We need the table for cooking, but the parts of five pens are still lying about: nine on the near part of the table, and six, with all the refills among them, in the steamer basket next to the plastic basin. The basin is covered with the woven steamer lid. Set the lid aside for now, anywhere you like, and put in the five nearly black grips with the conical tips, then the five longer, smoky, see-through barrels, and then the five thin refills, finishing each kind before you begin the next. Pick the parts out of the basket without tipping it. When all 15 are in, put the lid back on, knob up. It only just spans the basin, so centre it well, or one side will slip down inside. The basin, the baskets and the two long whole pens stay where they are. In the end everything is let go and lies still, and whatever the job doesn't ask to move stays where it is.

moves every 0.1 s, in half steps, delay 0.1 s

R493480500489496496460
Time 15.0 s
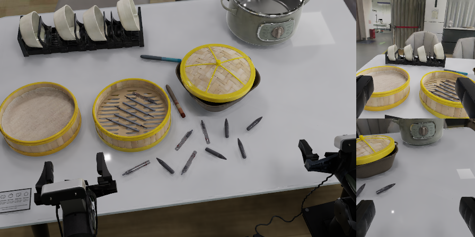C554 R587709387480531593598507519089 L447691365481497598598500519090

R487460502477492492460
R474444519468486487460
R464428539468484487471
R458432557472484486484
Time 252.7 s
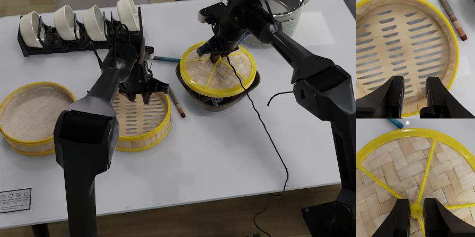C554 R529706455481593531585500552012 L477712422503598519598501478021

R501492504
hold
hold
hold
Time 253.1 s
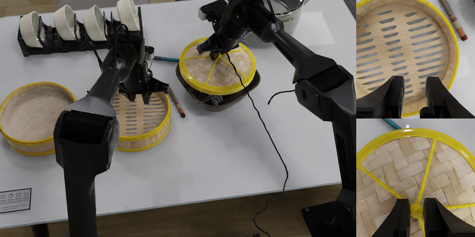C554 R528705455480592533585500553012 L477712422503598519598501478021

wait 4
R500510500
R503520500
R502528499
R502526499
R502514499
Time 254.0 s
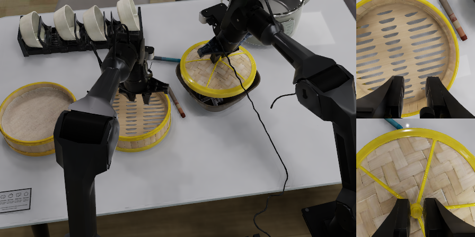C554 R529709455480592533585500552012 L477712422503598519598501478021

R500508500
R500508500
R500504500
R502506499
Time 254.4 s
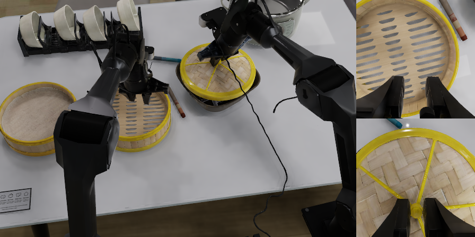C554 R529711455480592533585500552012 L477712422503598519598501478021

R502506499
R502506499
R502506499
R500506497
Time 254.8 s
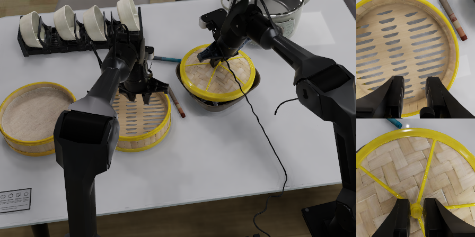C554 R529712456480592533585500552012 L477712422503598519598501478021

R502506496
R502506496
R502504496
R502504496
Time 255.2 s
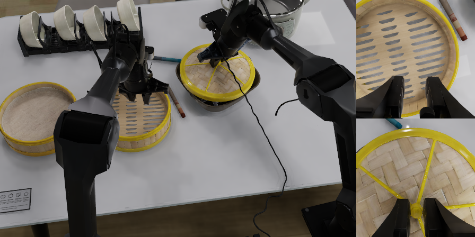C554 R529712456479592534585500552012 L477712422503598519598501478021

R502504496
R502504496
R502504496
R502504496
R500504497
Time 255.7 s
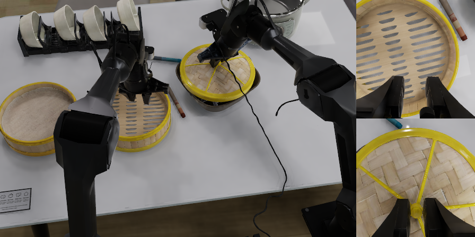C554 R529712455479592534585500553012 L477712422503598519598501478021

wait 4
R502502499499500498525
R502502499499500498525
R500502500499500498519
hold
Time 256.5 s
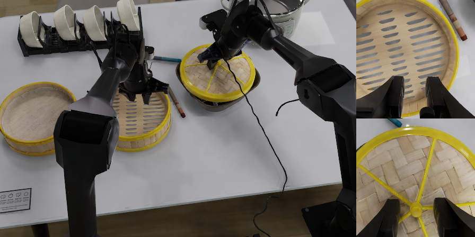C554 R529712455480592533585500552034 L477712422503598519598501478021

hold
hold
hold
R498484501
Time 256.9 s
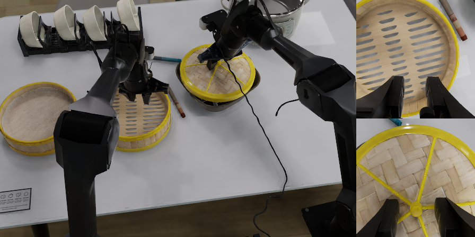C554 R529712455480592533585500552035 L477712422503598519598501478021

R498468501
R502456496500500500525
R504454492500500500525
R508462481500498500512
